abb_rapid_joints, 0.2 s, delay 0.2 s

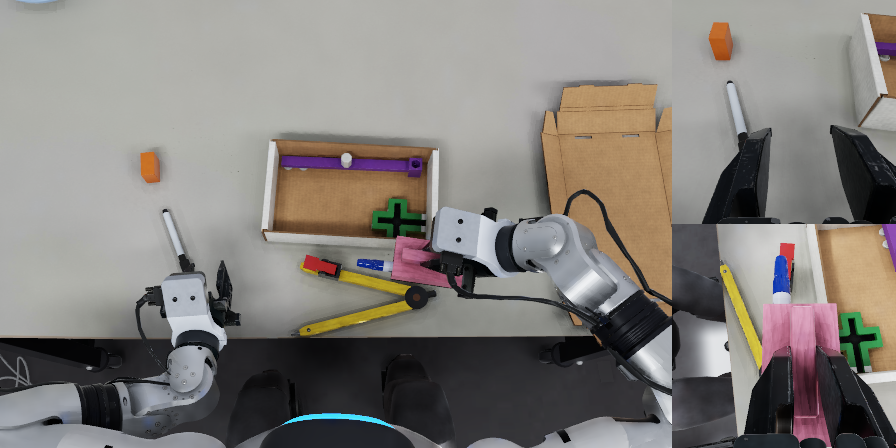R joints -70 -83 70 -17 60 23 51, 259 -100 137, 8 67 -74, 99 -13 0, 14. L joints -31 85 -90 -48 -67 -28 67, 250 176 75, 88 6 -47, 10 -99 7, 34. Camera 60 6 938, 28 1 -96, 3 -100 0
T_ROB_R: MoveAbsJ [-69.8,-83.0,70.1,-16.8,60.1,22.5,50.9], vmax, fine, tool0;
T_ROB_R: g_MoveTo 13.9;
T_ROB_L: MoveAbsJ [-31.5,84.6,-89.6,-48.3,-67.2,-28.1,67.5], vmax, fine, tool0;
T_ROB_L: g_MoveTo 34.4;

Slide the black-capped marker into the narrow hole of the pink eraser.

T_ROB_R: g_MoveTo 0.0;
T_ROB_L: MoveAbsJ [-26.3,78.6,-82.9,-46.7,-67.4,-26.4,80.5], vmax, fine, tool0;
T_ROB_L: g_MoveTo 34.7;
